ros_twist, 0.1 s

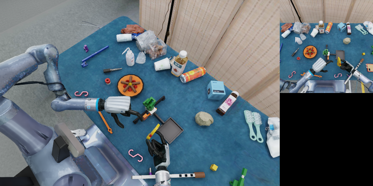R 326 -141 130, 19 84 51, 78 19 -60, 72, tips -11 85 132, -22 144 145, -24 79 88, -41 80 79, -57 82 66. L 294 -43 168, -10 -78 -61, 73 -48 49, 89, tips 4 81 139, 18 155 150, 19 78 80, 37 82 73, 54 83 64. Camera 181 -221 850, 32 34 -89, 73 -68 0

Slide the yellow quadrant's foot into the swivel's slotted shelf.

right_twist: {linear: {x: -0.072, y: 0.075, z: 0.029}, angular: {x: 0.61, y: 0.30, z: -0.19}}
right_gripper: {position: 0.027}
right_thumb: {thumb_x: 0.000, thumb_y: 0.000, thumb_z: 0.000}
right_index: {index_x: 0.000, index_y: 0.000, index_z: 0.000}
right_middle: {middle_x: 0.000, middle_y: 0.000, middle_z: 0.000}
right_ring: {ring_x: 0.000, ring_y: 0.000, ring_z: 0.000}
right_little: {little_x: 0.000, little_y: 0.000, little_z: 0.000}
left_twist: {linear: {x: -0.002, y: 0.002, z: -0.006}, angular: {x: 0.01, y: 0.02, z: -0.01}}
left_gripper: {position: 0.096}
left_thumb: {thumb_x: 0.000, thumb_y: 0.000, thumb_z: 0.000}
left_index: {index_x: 0.000, index_y: 0.000, index_z: 0.000}
left_middle: {middle_x: 0.000, middle_y: 0.000, middle_z: 0.000}
left_ring: {ring_x: 0.000, ring_y: 0.000, ring_z: 0.000}
left_little: {little_x: 0.000, little_y: 0.000, little_z: 0.000}
